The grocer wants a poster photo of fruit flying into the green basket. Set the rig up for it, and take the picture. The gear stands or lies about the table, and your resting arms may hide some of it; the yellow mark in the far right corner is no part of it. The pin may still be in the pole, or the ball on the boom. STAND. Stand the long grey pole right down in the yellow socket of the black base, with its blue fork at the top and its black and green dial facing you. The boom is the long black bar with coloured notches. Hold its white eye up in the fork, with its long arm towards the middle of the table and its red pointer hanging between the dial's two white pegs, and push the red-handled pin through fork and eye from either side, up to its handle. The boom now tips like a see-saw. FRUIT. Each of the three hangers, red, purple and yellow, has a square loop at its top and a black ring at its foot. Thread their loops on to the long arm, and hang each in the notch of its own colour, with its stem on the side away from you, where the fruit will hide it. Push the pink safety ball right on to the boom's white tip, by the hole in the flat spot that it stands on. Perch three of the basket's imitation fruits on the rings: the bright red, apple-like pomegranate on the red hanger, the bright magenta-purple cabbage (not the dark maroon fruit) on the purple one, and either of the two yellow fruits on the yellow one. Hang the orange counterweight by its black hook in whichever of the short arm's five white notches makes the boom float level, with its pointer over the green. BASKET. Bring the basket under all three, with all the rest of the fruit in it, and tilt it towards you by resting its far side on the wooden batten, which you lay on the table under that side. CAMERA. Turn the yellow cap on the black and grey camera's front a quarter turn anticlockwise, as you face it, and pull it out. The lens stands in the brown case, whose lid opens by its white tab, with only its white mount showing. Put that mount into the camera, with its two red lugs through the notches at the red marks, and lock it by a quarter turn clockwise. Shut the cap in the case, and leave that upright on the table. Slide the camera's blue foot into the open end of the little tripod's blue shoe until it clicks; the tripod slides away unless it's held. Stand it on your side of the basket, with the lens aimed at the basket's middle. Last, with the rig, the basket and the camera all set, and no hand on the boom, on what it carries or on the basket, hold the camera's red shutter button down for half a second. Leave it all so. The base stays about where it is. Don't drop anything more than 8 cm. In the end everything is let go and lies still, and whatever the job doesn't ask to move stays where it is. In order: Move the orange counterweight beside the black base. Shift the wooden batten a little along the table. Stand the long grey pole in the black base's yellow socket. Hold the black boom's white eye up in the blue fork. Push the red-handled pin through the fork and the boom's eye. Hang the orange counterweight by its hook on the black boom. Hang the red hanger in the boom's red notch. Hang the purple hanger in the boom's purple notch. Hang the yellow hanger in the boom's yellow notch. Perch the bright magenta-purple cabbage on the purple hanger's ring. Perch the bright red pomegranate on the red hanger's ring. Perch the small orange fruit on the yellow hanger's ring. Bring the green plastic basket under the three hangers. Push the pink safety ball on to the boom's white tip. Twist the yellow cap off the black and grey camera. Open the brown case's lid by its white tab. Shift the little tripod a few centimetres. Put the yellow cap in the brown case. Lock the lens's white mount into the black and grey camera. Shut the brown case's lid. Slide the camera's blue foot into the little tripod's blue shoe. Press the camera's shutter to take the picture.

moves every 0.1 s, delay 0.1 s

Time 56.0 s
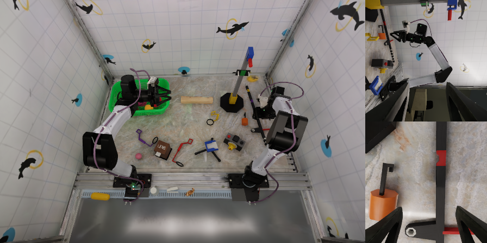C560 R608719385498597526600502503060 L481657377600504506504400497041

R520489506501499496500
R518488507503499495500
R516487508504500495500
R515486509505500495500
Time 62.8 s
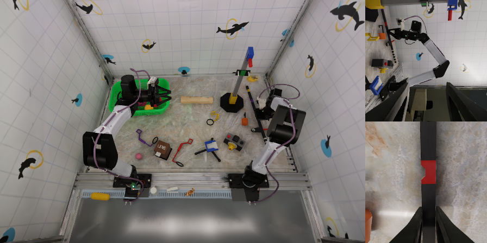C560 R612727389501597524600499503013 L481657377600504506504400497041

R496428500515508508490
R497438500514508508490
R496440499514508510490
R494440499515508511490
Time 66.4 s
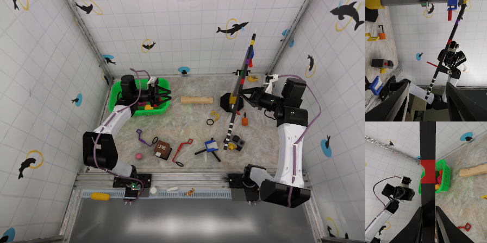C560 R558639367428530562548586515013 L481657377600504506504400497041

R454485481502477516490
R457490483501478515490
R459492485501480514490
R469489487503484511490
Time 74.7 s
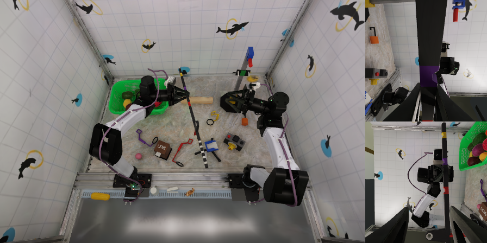C560 R548645367407499537499600501045 L502658378600504507504400497014

R529499530488512503500 L500501500499499500490
R536495535489515503500 L500501501
R528500529490512503500
R530501530492513503500 L502501503499496500490
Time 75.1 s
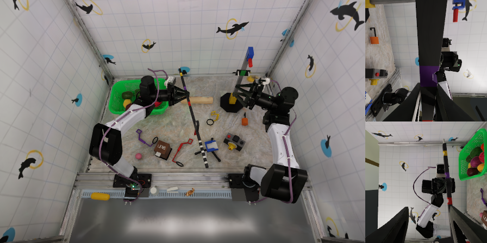C560 R556641372412500547498600498045 L502658379600504507504400497014

R533501534492515503500 L504501504500494500490
R540497539494518502500 L506502506500492499490
R532499533494515502500 L503501505500493499490
R532502533495515501500 L504502508500489499490
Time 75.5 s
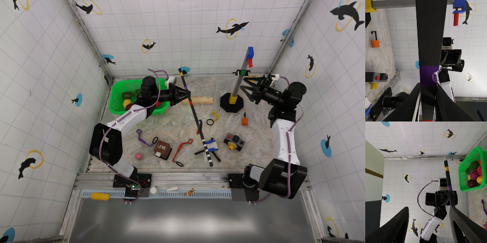C560 R565636379419499558497600497045 L504659380599505512505400497014

R535503536495516501500 L506500511500486498490
R541501541495518500500 L508500513500484498490
R541502544495519499500 L510499517501479497490
R539504545495519498500 L511498523502474497490
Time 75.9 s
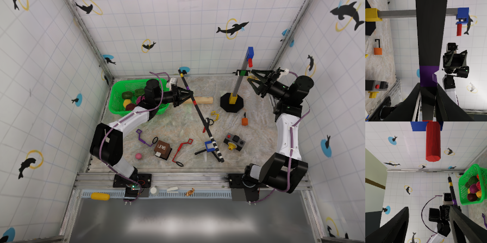C560 R573633386426500567498600498045 L507661382597506523506400499014

R528509540495515499500 L512498526502471497490
R519513536495512500500 L511496529502469496490
R511516529494509501500 L510497533502467496490
R507514524495507501500 L509500536501466495490
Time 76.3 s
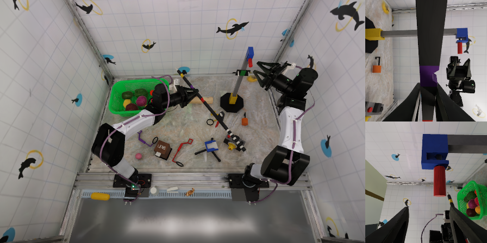C560 R579631394434501575500600499045 L514662386589506544507400499014

R503512518495504501500 L508499537502465495490
R503511515496503500500 L507491537503465494490
R504512514496503501500 L506481536506465493490
R504513514495502501500 L505477535507466492490
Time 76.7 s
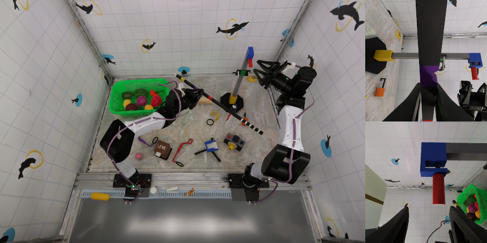C560 R579631396436501577500600499045 L522669394570510571510401504014

R504513513495502501500 L498477527506474492490
R504513513495502501500 L497482524505476492490
R503512511496502501500 L496484522504477493490
R502507506 L501484521504478493490
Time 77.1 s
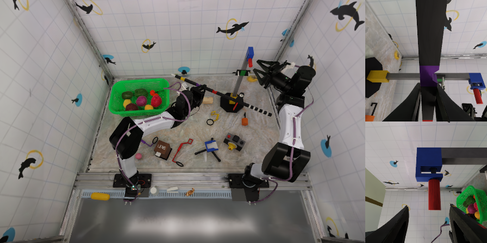C560 R580633398437503578500600496045 L525668399554507584509400503014

R500502502 L501486514504484493490
L498488512503486494490
L497489513503487494490
L500488513503487494490
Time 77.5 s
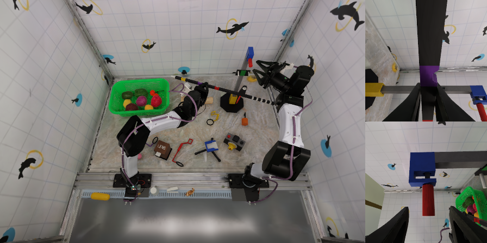C560 R580635399438504578499600494045 L527668403541505591508400502014

L502489511502488494490
L501491508502491495490
L500493508501492496490
L500496508501492496490
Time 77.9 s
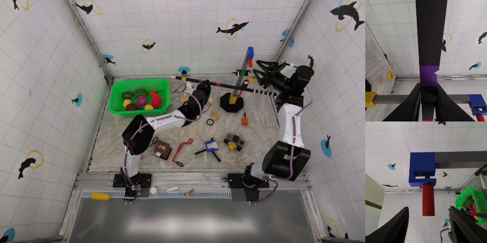C560 R580635399438504578499600494045 L529666405533503594506400501014

L500497507501493497490
L500498504500496497490
L499498503500497497490
L499496503500498497490
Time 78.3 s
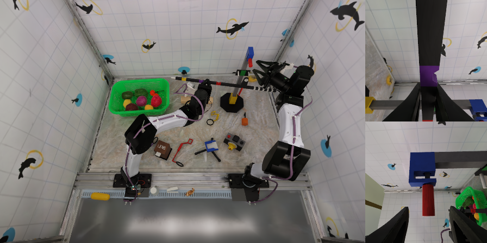C560 R580635399438504578499600494045 L529667406528502596505400500014

L500496503500498497490
L500496503500499497490
L500497502
hold
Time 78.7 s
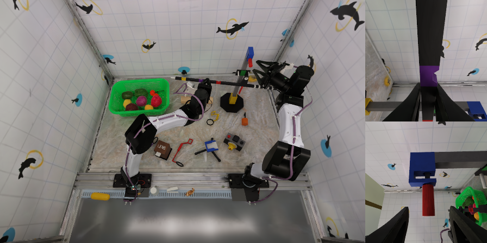C560 R580635399438504578499600494045 L529665407527501596503400500014

hold
hold
hold
hold
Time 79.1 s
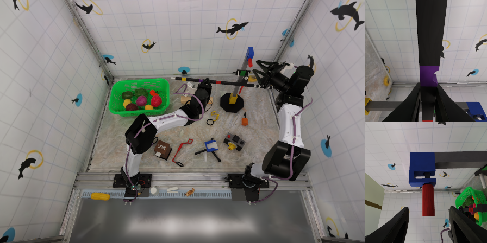C560 R580635399438504578499600494045 L529666407527501596503400501014

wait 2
R496499504501499500495
R491498508501498500495
R492498508
R495498511
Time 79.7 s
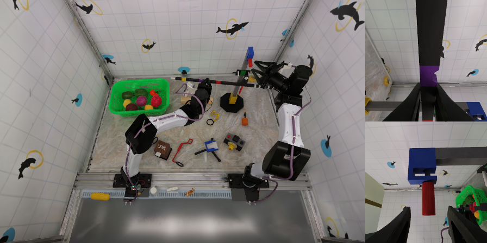C560 R578635399436504577499600494041 L529666407527501596502400501014

R499498512
R499497513
R499498513
R499498513
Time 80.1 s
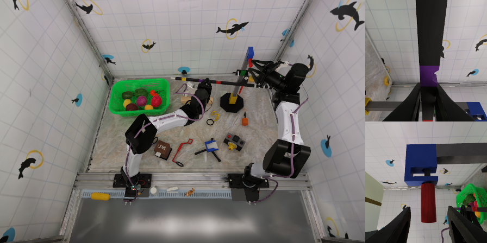C560 R575635402435504576499600494041 L529666407527501596502400501014

R499498513
R500498512
R501498511502502500500
R503498509502502500500
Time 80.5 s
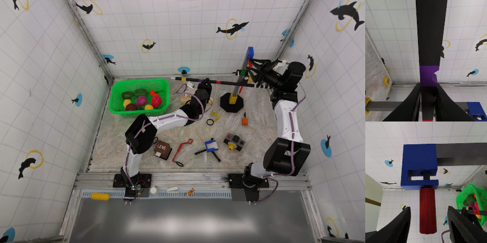C560 R574635403435504576499600494041 L529666407527501596502400501014

R504497507
R504497506
R504497506
R503498505
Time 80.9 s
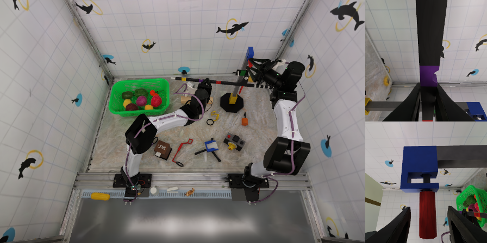C560 R574635404435503576500600495041 L529666407527501596502400501014

R503499504
R502499502
R501499500
hold
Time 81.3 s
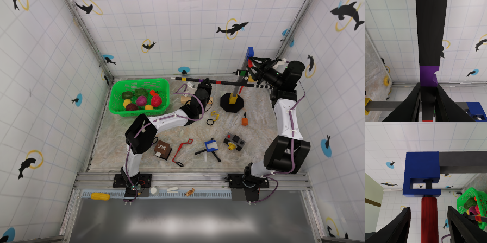C560 R574634405436503577500600496041 L529666407527501596502400501014

hold
R500501500499500500460
R500501500500500500460
R500501500500500500482
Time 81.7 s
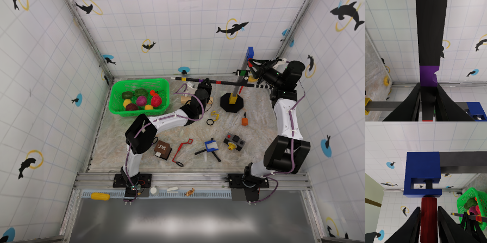C560 R574634405436503577499600496017 L529666407527501596502400501014

R500501500500500500485
R500501500500500500485
R500501500500500500485
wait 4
R501501498
R502501496500501500490
R502501494
R502501492
R501501490
R500500488
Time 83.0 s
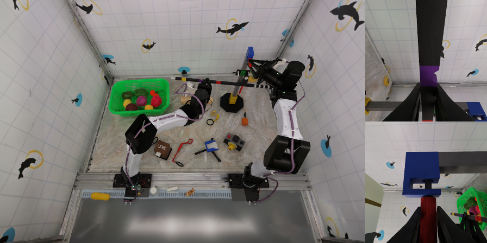C560 R574635405436503577499600496016 L529666407527501596502400501014

R499500487
R499499487
R499499488
R500499488
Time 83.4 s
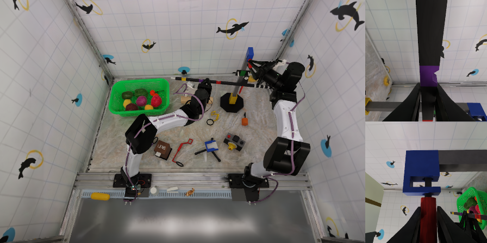C560 R574635404436503577500600496016 L529666407527501596502400501014

R500500489499500501490
R500500490
R500500491
R500500491
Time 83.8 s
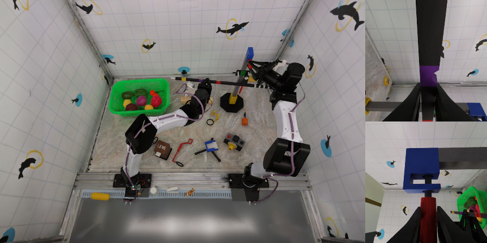C560 R574635403436502577499600496016 L529666407527501596502400501014

R500500491
R501500493
R501500496
R501500498
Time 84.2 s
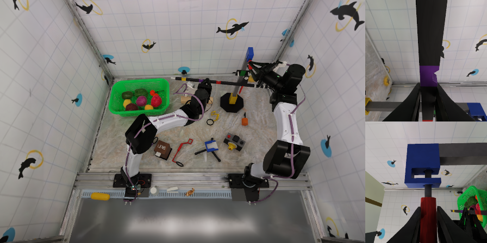C560 R574634402437502577499600496016 L529666407527501596502400501014

hold
hold
hold
hold
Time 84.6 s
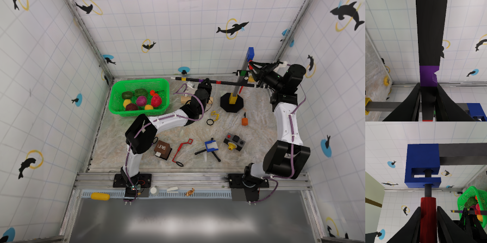C560 R574634402437502578499600496016 L529666407527501596502400501014

hold
hold
hold
hold
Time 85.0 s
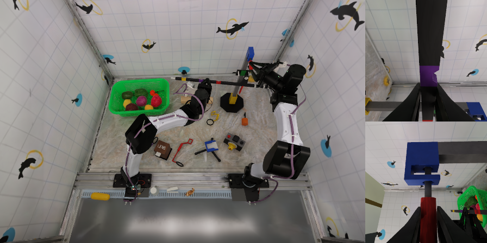C560 R574634401437503578498600495016 L529666407527501596502400501014

hold
R499500497
R499499495
R499500492
R499500491
R499500491
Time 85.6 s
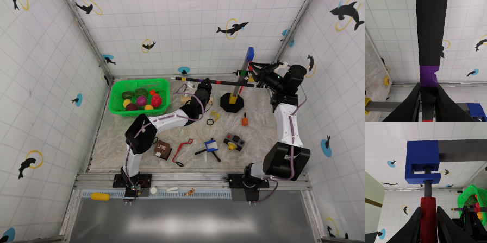C560 R574634400437503577498600495016 L529666407527501596502400501014

R499500491
R499500491
R499500491
R499500491 L500499500
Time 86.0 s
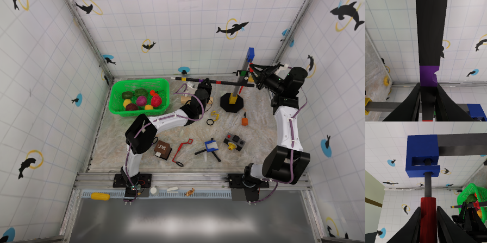C560 R574634397437503578498600495016 L529666407527501596502400501014

R498500491
R498500491 L501494499501500500490
R498500491 L502488498502500499490
R499500490 L503480498503500498490
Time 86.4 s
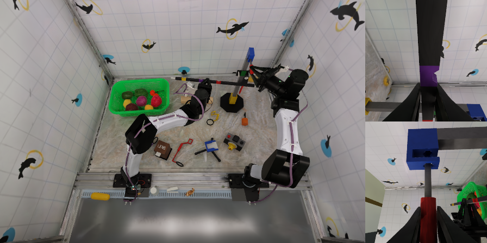C560 R574634394437503577498600495016 L529665407527501596502400500014

R499500488 L503476497503499498490
R498500485 L502475497
R498502485500500499490 L501478496
R499504490 L500486496
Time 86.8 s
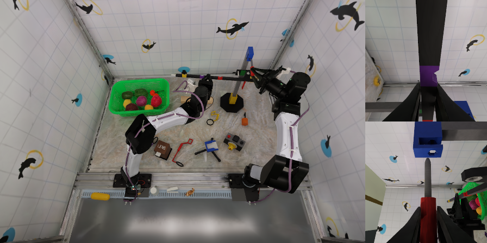C560 R573633390437502578499600497016 L530658407527497596498400497014

R499506492 L498489498500498503490
R500508493 L496490499500497503490
R500508493 L495488500500497502490
R500506493 L494489501500497502490
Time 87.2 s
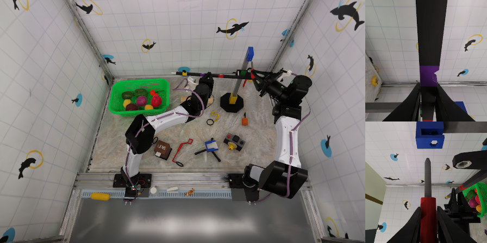C560 R573632386437502578499600497016 L530655408527497596498400497014

R499506493 L495492500500498503490
R498507494 L496494501499498504490
R499507497 L496496500499498504490
R500507499498500500490 L496497500499498504490
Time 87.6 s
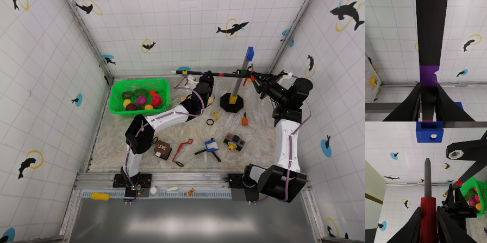C560 R573632383437502578499600497016 L531654408527497596499400498014

R500508501 L496500499499498504490
R500508502 L496501499499498504490
R500507502 L496499500500498503490
R500506502 L495498500500498503490
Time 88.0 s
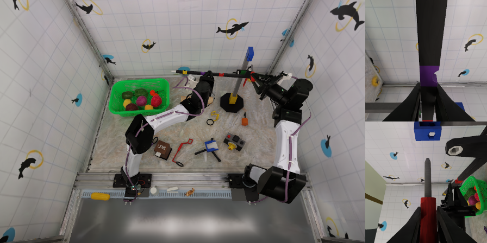C560 R572633383437502578499600496016 L531654408527499596500400499014

R500505502 L495497500500498503490
R500505502 L496497499
R500504502 L497496499
R500504502 L497495499
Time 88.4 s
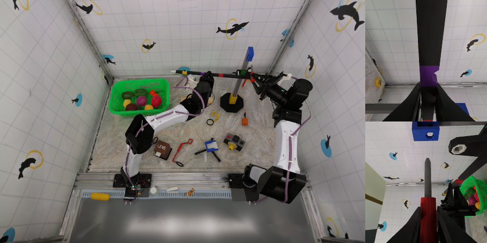C560 R572634383437503578499600495016 L530655408526500597503400500014

R500503502 L498494499
R500502502 L498495499
L499495499
L499495499
